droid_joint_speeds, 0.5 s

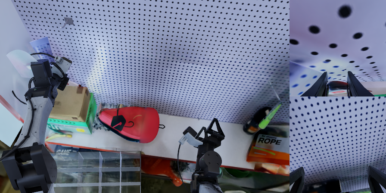R joints -8 79 18 65 11 -80, 372 -312 209, 95 -32 6, -11 -16 98, 92. L joints 10 123 115 -20 4 36, 620 330 259, 88 10 -46, -17 -85 -50, 27. Camera 17 -12 886, 60 -5 -80, -3 -100 4

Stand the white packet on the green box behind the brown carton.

[0.00, 0.00, 0.00, 0.00, 0.00, 0.00, 0.07, 0.00, 0.00, 0.00, 0.00, 0.00, 0.00, 0.78]
